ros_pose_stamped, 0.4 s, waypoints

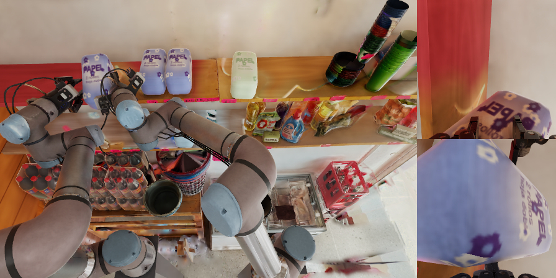R 557 356 469, 85 42 -31, 33 5 94, 0. L 533 484 475, 93 -22 -30, 32 4 95, 41. Camera -160 0 1096, 57 0 -82, -2 -100 -1
right_pose: {position: {x: 0.5573, y: 0.3561, z: 0.4695}, orientation: {x: 0.462, y: 0.666, z: 0.514, w: 0.282}}
right_gripper: {position: 0.0000}
left_pose: {position: {x: 0.5334, y: 0.4840, z: 0.4753}, orientation: {x: 0.602, y: 0.536, z: 0.339, w: 0.484}}
left_gripper: {position: 0.0410}

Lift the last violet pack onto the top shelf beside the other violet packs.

right_pose: {position: {x: 0.5793, y: 0.3533, z: 0.4807}, orientation: {x: 0.496, y: 0.675, z: 0.483, w: 0.256}}
left_pose: {position: {x: 0.5636, y: 0.4745, z: 0.4844}, orientation: {x: 0.628, y: 0.549, z: 0.293, w: 0.468}}
left_gripper: {position: 0.0405}
